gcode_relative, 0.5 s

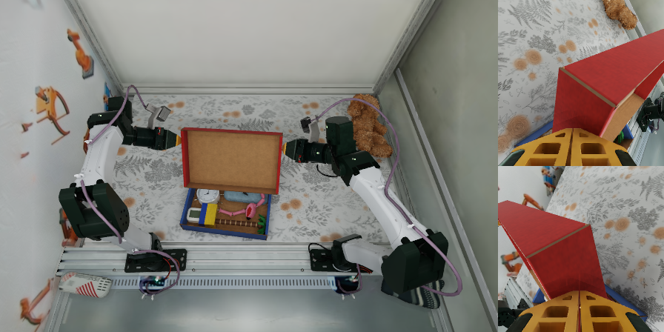R 284 -115 253, 44 76 -47, 39 -64 -66, 0. L 321 221 239, 25 -81 -53, -51 -58 63, 0. Camera -179 -1 946, 50 0 -87, 0 -100 0

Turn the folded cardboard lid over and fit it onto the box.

T1 G91 G1 X37.1 Y-4.6 Z-11.7 A0.1 B1.3 C-0.1 S0.0
T2 G91 G1 X36.8 Y-6.1 Z-11.3 A0.2 B1.1 C-0.1 S0.0
